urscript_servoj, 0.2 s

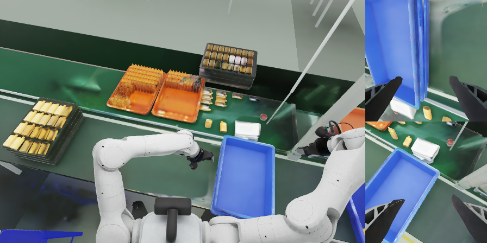R joints 86 -44 -108 -52 70 31 87, 364 -576 456, 40 15 -90, 34 -94 0, 82. L joints 142 80 -147 -98 -16 -21 -30, 372 -156 250, 9 -49 -87, 19 86 -47, 81. Camera -94 -21 1285, 57 0 -82, 3 -100 3
servoj([1.5064, -0.7613, -1.8871, -0.9099, 1.2248, 0.5485, 1.5151]) # right
rq_move(1) # right
servoj([2.4701, 1.3941, -2.5656, -1.7186, -0.2758, -0.3684, -0.5169]) # left
rq_move(3) # left

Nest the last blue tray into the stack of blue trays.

servoj([2.4674, 1.3926, -2.5685, -1.7211, -0.2784, -0.3678, -0.5138]) # left
rq_move(0) # left
